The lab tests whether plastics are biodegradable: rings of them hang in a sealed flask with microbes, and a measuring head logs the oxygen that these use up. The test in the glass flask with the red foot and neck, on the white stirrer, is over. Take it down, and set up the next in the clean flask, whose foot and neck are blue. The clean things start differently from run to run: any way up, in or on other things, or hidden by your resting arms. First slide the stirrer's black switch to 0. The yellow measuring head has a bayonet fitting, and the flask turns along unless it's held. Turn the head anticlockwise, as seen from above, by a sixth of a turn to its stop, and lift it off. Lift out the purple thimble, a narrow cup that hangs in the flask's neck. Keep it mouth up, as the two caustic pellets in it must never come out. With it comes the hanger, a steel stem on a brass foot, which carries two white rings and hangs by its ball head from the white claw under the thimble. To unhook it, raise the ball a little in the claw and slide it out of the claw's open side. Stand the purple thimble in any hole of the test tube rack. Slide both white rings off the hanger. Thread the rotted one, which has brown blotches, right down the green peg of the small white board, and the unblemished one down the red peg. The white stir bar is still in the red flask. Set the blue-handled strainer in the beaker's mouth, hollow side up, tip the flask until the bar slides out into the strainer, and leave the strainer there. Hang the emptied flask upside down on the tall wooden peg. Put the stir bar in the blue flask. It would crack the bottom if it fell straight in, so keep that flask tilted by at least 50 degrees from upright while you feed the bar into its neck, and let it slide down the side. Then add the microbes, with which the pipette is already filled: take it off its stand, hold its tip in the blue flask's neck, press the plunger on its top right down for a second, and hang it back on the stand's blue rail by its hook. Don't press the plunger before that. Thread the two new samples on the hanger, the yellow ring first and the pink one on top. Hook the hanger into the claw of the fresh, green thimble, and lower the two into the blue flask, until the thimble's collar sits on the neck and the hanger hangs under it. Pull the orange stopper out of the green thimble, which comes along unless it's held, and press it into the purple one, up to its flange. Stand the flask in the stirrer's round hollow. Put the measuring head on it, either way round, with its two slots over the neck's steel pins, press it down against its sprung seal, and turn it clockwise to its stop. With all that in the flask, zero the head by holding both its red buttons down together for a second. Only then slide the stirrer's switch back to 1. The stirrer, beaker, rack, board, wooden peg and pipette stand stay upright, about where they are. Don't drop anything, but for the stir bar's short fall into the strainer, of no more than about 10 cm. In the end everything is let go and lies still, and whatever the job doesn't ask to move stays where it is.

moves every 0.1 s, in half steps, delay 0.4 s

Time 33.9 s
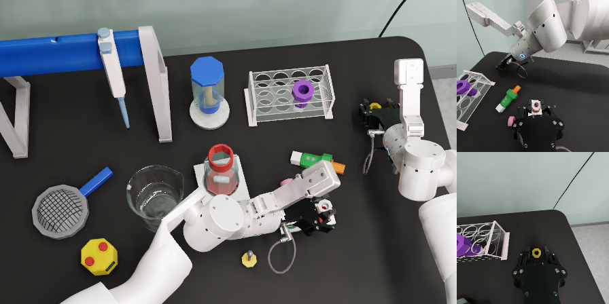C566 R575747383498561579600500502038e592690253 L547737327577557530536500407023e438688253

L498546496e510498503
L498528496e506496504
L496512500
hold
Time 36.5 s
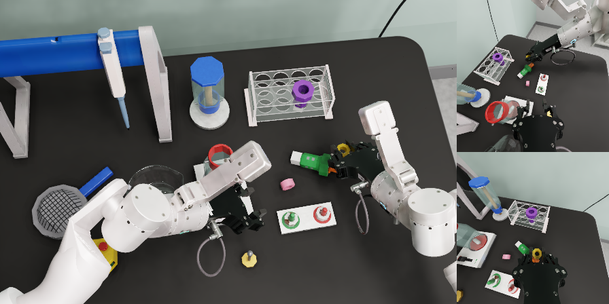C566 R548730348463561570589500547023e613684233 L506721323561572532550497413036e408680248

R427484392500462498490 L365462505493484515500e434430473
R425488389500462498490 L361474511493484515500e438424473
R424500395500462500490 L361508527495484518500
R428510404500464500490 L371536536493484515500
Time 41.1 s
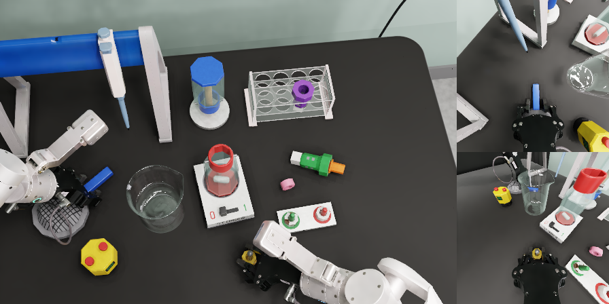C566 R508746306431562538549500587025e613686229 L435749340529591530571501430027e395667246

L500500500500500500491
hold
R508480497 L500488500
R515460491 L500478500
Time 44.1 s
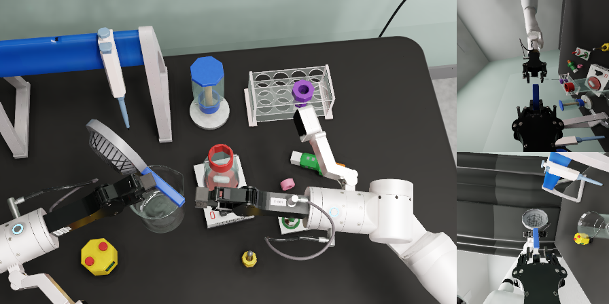C566 R490680311400493507494599512037e603690242 L475679317590500544494599512018e377661222

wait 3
R486496505500498500500
R469494508502494500500
R457492505
R454496502
R462498501
R470498500
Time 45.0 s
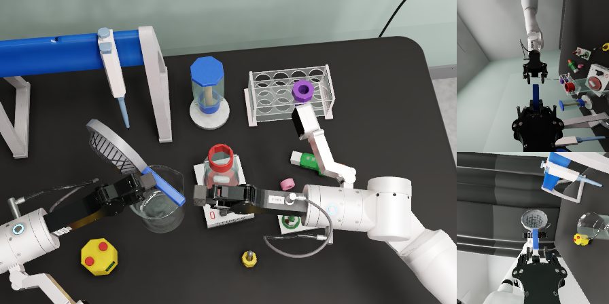C566 R488680312400493506494599513037e601690244 L476679317590499544495599512018e377661222

R484498501
R494500500
hold
hold
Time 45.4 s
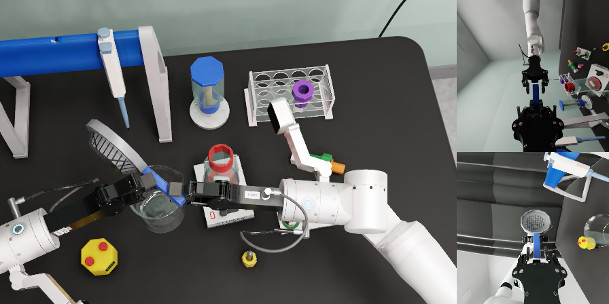C566 R480679312400493505494599513037e596692247 L476679317590499544495599512018e377661222

R500500498500500500470
R500500498500500500470
R498500498500500500480
R500500500500500500490
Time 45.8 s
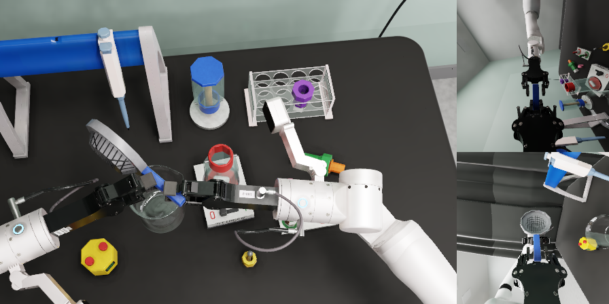C566 R480679313400493505494599513037e596692248 L476679317590499544495599512018e377661222

R500500500500500500490
R500500500500500500490
hold
hold
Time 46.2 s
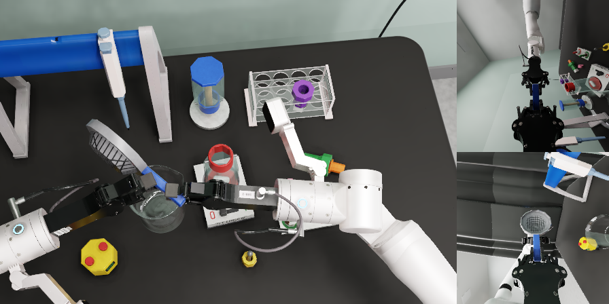C566 R480679312400493505494599513018e596692248 L476679317590499544495599512018e377661222

hold
hold
L500500500500500502519
L500500500500500502519
L500498500500500500515
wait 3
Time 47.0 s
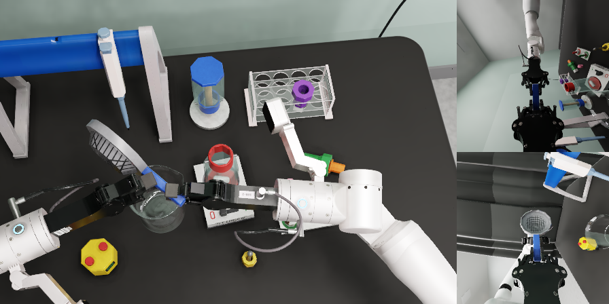C566 R480679312400493505494599513018e596692248 L476679317590500544494599512032e377661222

hold
L479500490
L457500480
L448502476
L448502476
R500506498507504491490 L469502485
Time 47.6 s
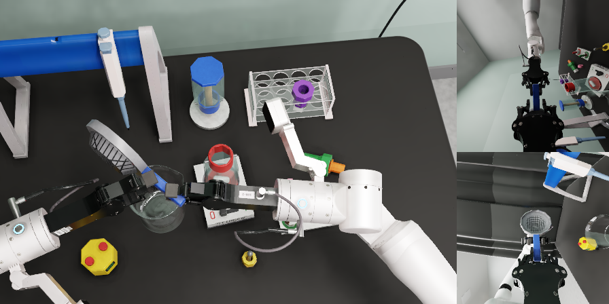C566 R480679312400493505494599513018e596692248 L475679317590499544495599512035e377660220

R500514496514506481490 L488504497
R502526494527510468490
R505536492536512457490
R505536488540512451490
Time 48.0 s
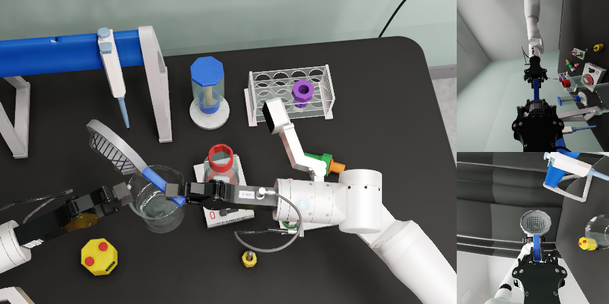C566 R479680312400496506497599515018e597691247 L465679313590500544494599512035e375657215

R503536488542512451490
R501536486542514451490
R501536486540514451490
R501536484540512451490
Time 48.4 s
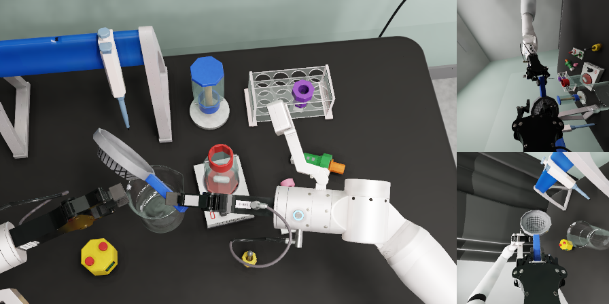C566 R480687312404522517527589536018e601688247 L465679313590500544494599512035e374657215

R501536486540512451490
R497534484540512451490
R497534484540512451490
R495540482538510453490
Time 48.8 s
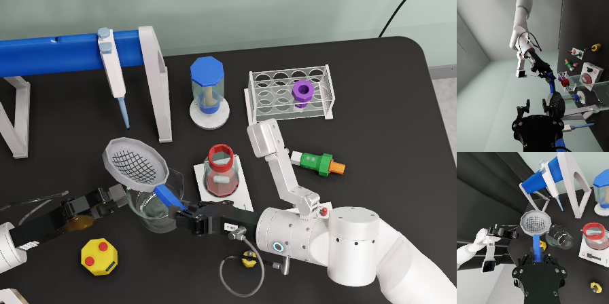C566 R482696311421548538561559553018e601687248 L465679313590500544494599512035e374657214

R495550482536510455490
R493556485520504474490
R491560487505498492490
R502540498
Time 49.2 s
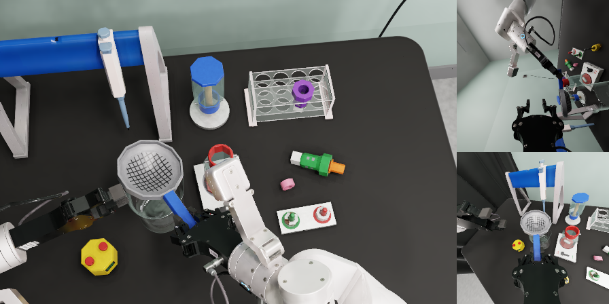C566 R484704310446557562581515556018e596689252 L465679313590500544494599512035e374657214

R502520498e499508490
R500502500e497506494
hold
hold
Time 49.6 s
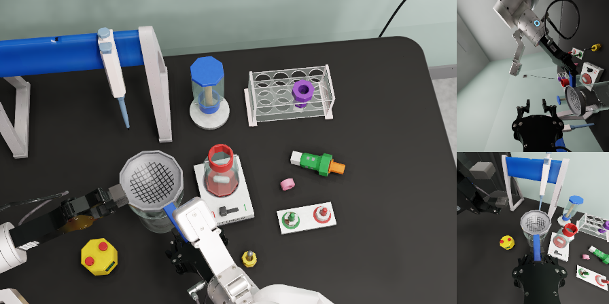C566 R483714309454557568583501556018e591691252 L465679313590500544494599512035e374657214

hold
R500516500
R500530502498500498490
R502538498
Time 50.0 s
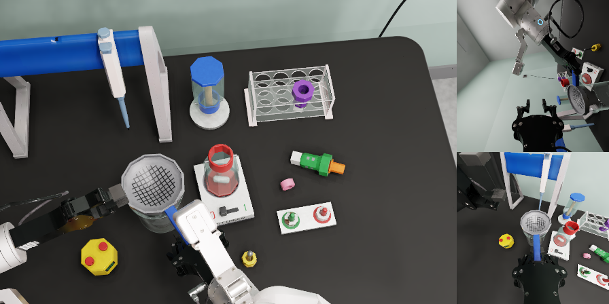C566 R483714308454557568583501556018e591692251 L465679313590500544494599512035e374657214

R500532500
R500520498
R502510498
hold
hold
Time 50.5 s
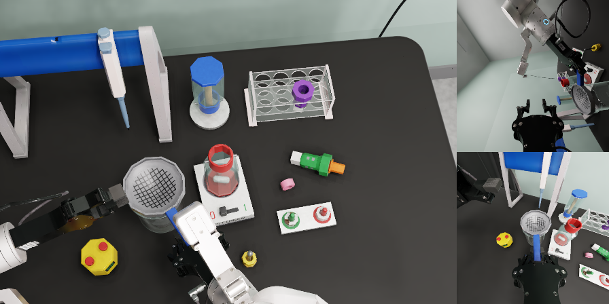C566 R483719309454558568583501556018e591693251 L465679313590500544494599512035e374657214

hold
R500502500500500500540 L500500500500500500536
R500500500500500500540 L500500500500500500536
R500500500500500500540 L500500500500500500525
R500502500500500500526 L500500500500500500507
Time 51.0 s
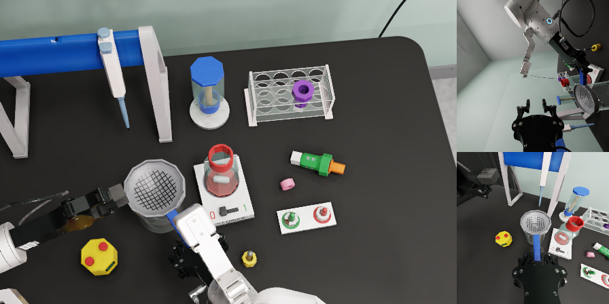C566 R483720309454558567583501556018e591693250 L465679313590500544494599512035e374657214

R500502500500500500514
R500502500500500500505
hold
hold
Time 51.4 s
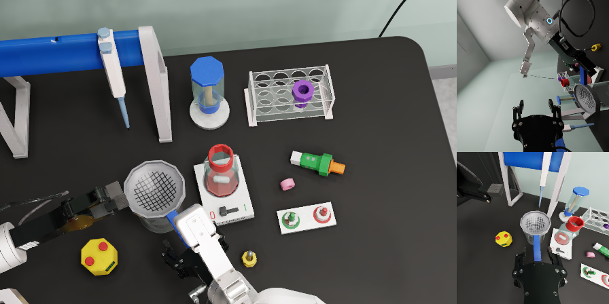C566 R483720309454558568583501556066e591693250 L465679313590500544494599512070e374657214

hold
R505480490 L500500500487498493500
R511462483 L498500500475496484500
R525438488502496502500 L494502498456492472500
R536428497504492504500 L490506497441488465500
R557466543511480509500 L491506493433488460500
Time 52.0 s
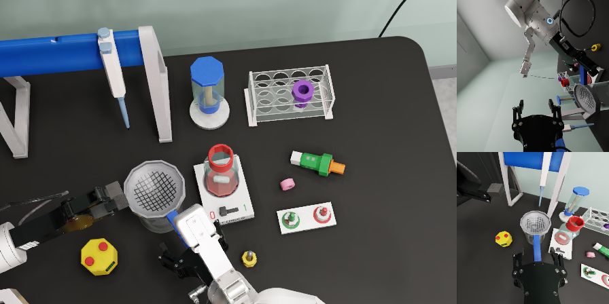C566 R483720308455558567583500556071e593692250 L465678313589499545497600509070e374657214

R572510580515468513500 L493508493431488460500
R596548604517468509500e600416458 L493508493433488460500
R599556608517466511500e565438467 L493506493433488460500
R594564604515468511500e529468486 L491506493433488458500
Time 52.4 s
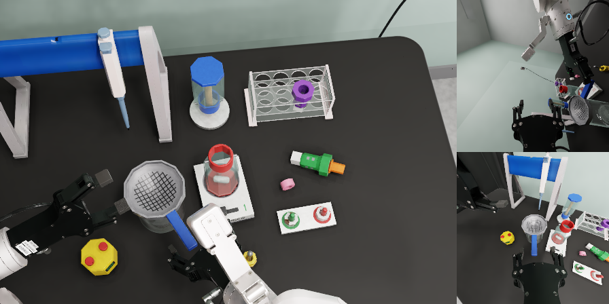C566 R488709307445554564577503563071e601686248 L463677313585495553523593471070e373655212

R588564604515470509500 L493504493435488459500
R536550573508484503500 L495506494435488457500
R488532549 L497506492438488453500
R470508518 L499510492440488449500
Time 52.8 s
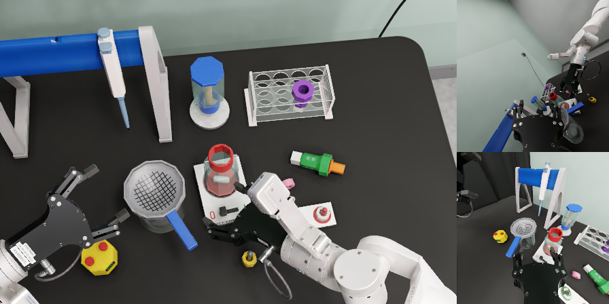C566 R503718325425540553558502581071e613676244 L461678313578498563553556436070e372652207

R490502505 L501512490444488445500
L503514490447488441500
L505516490449486440500
L507518489451486440500
